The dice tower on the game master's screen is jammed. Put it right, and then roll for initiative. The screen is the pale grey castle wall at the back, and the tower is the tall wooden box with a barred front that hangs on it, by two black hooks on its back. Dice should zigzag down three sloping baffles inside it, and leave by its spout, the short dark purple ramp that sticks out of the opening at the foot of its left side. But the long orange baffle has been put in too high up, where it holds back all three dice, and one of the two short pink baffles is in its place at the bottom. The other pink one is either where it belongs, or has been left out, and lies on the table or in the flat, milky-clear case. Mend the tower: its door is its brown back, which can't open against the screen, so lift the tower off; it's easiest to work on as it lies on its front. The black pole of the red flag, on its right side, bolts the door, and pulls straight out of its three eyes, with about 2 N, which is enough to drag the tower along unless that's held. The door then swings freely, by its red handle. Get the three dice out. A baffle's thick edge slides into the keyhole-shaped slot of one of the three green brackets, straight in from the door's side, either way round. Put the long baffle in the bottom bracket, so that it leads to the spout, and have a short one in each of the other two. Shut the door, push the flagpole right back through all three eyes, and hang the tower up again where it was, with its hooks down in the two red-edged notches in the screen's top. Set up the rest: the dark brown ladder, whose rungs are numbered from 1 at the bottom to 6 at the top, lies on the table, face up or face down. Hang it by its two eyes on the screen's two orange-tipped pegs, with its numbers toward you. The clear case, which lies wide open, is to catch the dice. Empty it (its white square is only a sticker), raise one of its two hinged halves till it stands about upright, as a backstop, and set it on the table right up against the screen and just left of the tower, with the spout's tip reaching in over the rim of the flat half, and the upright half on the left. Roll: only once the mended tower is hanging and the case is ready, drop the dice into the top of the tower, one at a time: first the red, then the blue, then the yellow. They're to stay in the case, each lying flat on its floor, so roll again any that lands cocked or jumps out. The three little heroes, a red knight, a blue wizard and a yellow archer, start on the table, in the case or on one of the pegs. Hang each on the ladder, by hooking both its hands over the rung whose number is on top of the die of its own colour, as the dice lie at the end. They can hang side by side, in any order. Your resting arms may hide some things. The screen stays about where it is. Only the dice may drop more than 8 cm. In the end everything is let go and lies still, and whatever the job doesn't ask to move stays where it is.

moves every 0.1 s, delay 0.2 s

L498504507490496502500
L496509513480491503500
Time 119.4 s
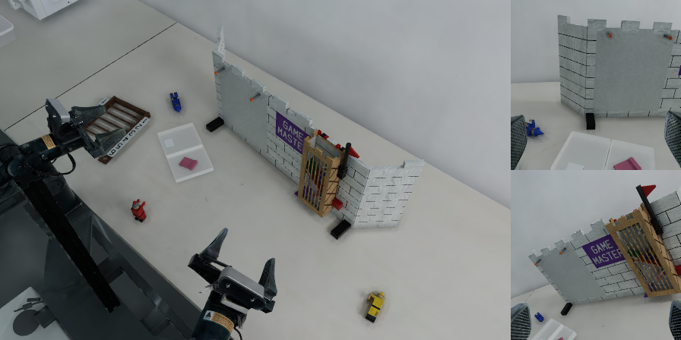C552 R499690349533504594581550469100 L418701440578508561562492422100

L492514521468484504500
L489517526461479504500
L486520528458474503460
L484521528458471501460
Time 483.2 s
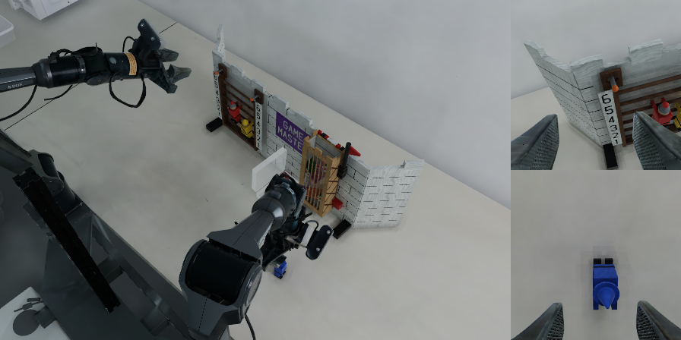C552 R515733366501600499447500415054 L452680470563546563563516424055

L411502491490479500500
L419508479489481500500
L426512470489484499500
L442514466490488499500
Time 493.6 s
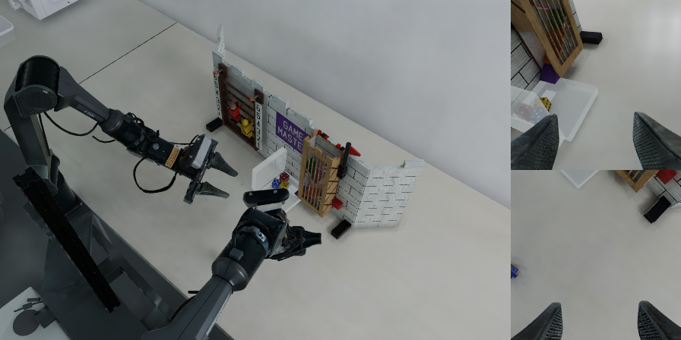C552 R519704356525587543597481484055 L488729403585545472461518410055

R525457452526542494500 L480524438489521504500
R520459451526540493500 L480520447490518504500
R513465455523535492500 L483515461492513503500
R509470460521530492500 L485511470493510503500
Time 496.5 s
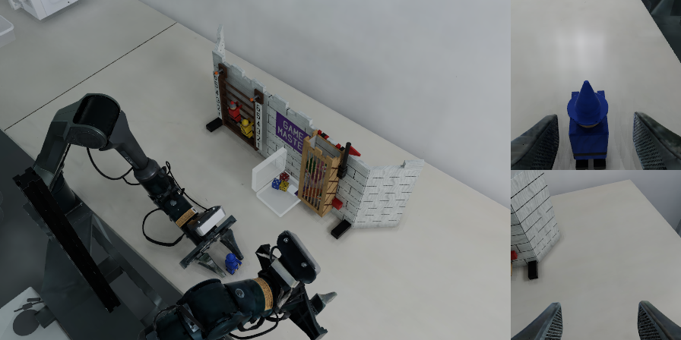C552 R530682328572556542551500414055 L489746366569541440434500425055

hold
hold
hold
L500500500499500500460
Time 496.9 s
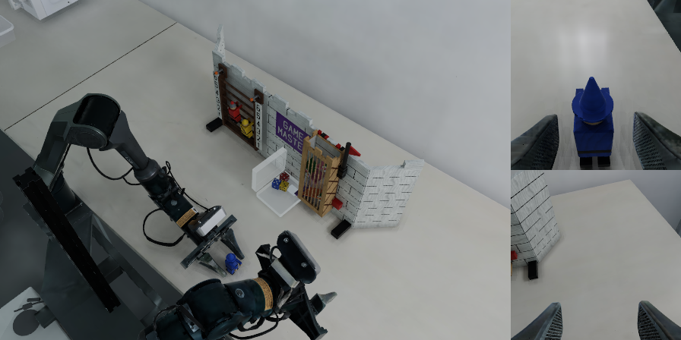C552 R530682328572556542551500414055 L490746366569542441435500424055

L500500500499500500460
L500499500499500500460
L500499500500500500478
L500499500500500500480
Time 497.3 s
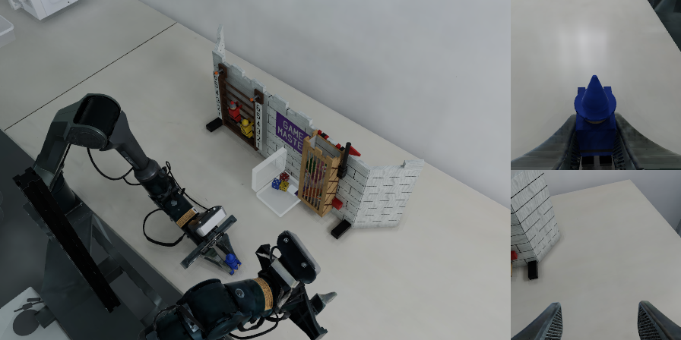C552 R530682328572556542551500414055 L489746366569542441435500424022

L500499500500500500480
L500499500500500500479
L500485504500499500490
L500471508500498500490
L495465531499487500490
L489469555499477501490
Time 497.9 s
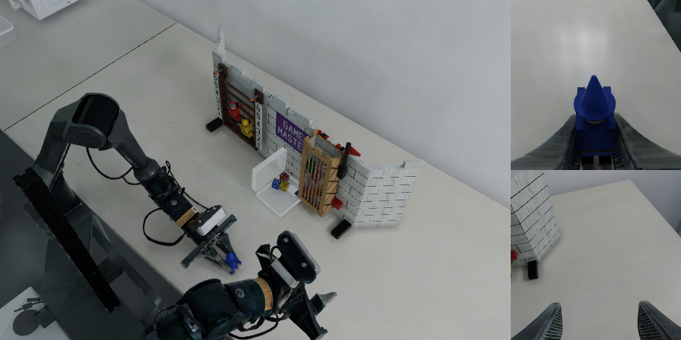C552 R530682328572556542551500414055 L490742367569541441435501424022

L485476574499468502490
L486478583500465502490
L486478585500464501490
L485477585500464501490
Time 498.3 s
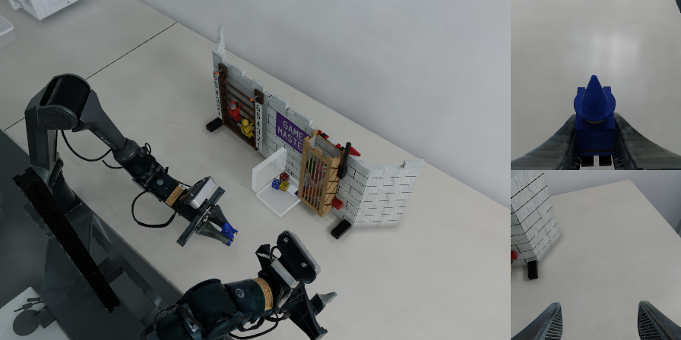C552 R530682328572556542551500414055 L487732386583541463459500409022

L483478585500464501490
L482478585499464501490
L482478585499464501490
L481478584499464501490
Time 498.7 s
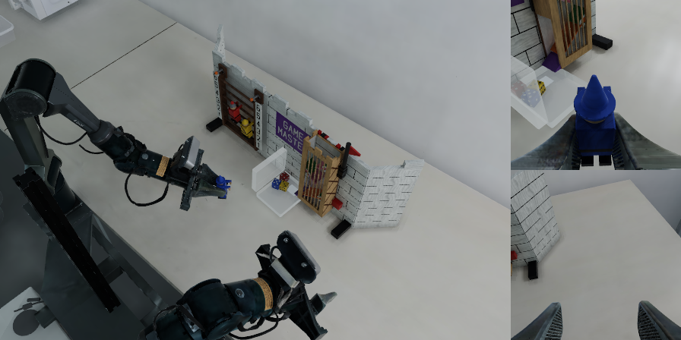C552 R530682328572556542551500414055 L483723413592540499499500400022

L480478583499464501490
L482476582499464501490
L483476578499466500490
L484476573499469500490
